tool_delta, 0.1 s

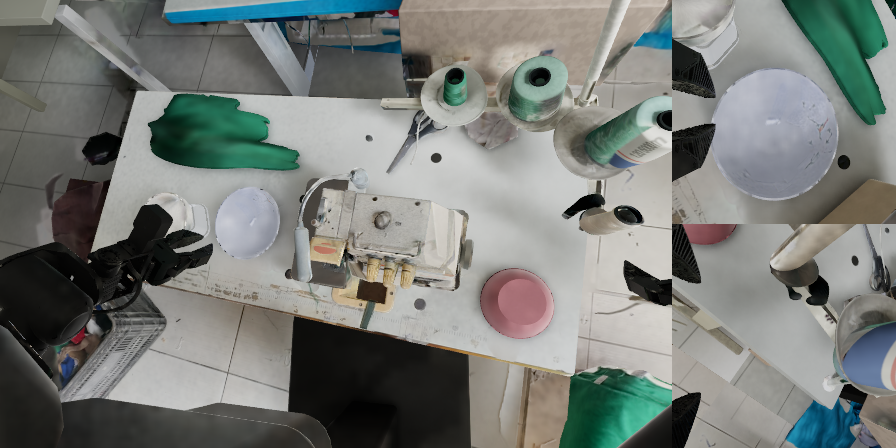R 329 742 100, -28 81 51, 89 2 45, 95. L -502 738 139, 12 92 37, 76 16 -63, 26. Camera 858, -26 94 21, 97 26 0

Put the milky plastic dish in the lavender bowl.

L484474497496495494501
